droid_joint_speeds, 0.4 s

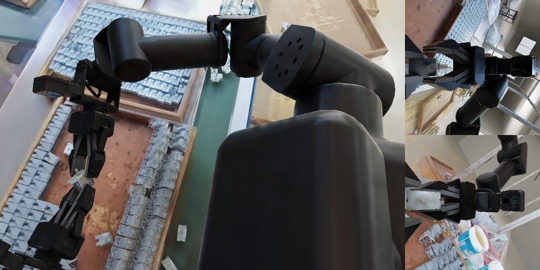R joints -28 -44 26 -102 -49 44 68, 400 -93 254, -14 96 -22, 88 2 -48, 39. L joints -86 43 -120 -102 97 -9 -34, 391 -51 246, -6 -99 -15, -87 -2 49, 21. Camera 124 32 830, 9 -41 -91, -98 -22 0

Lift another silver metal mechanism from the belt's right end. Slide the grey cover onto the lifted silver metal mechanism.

[0.00, 0.00, 0.00, 0.00, 0.00, 0.00, 0.00, 0.63, -0.03, 0.00, 0.01, 0.00, 0.03, 0.03, -0.01, 1.00]
